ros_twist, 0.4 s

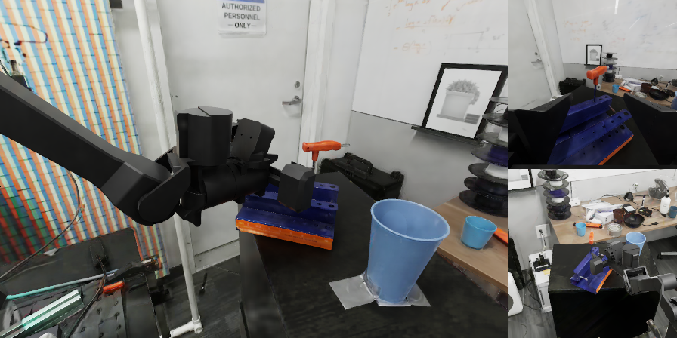R 476 25 151, 97 23 -12, 24 -97 1, 79. Camera 227 -304 337, 43 80 -43, 88 -48 -1

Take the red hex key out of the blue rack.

twist: {linear: {x: -0.003, y: 0.079, z: -0.008}, angular: {x: 0.03, y: -0.01, z: -0.86}}
gripper: {position: 0.081}
